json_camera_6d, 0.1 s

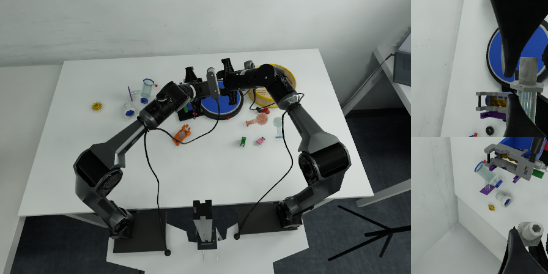R 29 -178 803, -67 -6 74, 19 95 25, 27. L -14 -169 819, 30 -29 91, 21 95 23, 16. Camera 924, -1 -46 -89
{"right": {"position": [0.029, -0.178, 0.803], "rotation": [0.722, -0.308, 0.620, 0.189, 0.949, 0.252], "gripper": 0.027}, "left": {"position": [-0.014, -0.169, 0.819], "rotation": [0.932, -0.117, -0.344, 0.205, 0.950, 0.233], "gripper": 0.016}}

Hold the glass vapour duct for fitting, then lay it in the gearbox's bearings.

{"right": {"position": [0.025, -0.177, 0.813], "rotation": [0.724, -0.302, 0.620, 0.193, 0.952, 0.238], "gripper": 0.028}, "left": {"position": [-0.014, -0.169, 0.819], "rotation": [0.932, -0.117, -0.344, 0.205, 0.951, 0.233], "gripper": 0.000}}
